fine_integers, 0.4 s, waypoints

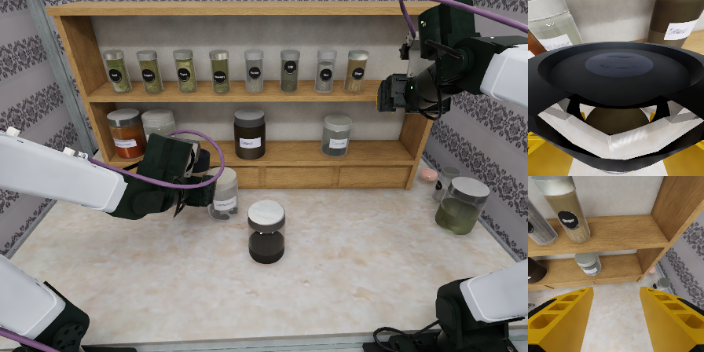R 356 -296 302, 84 -11 -54, -13 -99 1, 58. L 339 161 127, 88 -6 -48, -13 -99 -11, 80. Camera -229 12 530, 82 -3 -57, -4 -100 0
35612,-29575,30203,26871,-1672,14755,5837,33934,16096,12707,-26656,2578,-15867,8033

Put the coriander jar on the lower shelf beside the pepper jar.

35619,-29571,30203,26882,-1664,14740,5846,40233,13613,16757,-24964,-190,-17731,3977
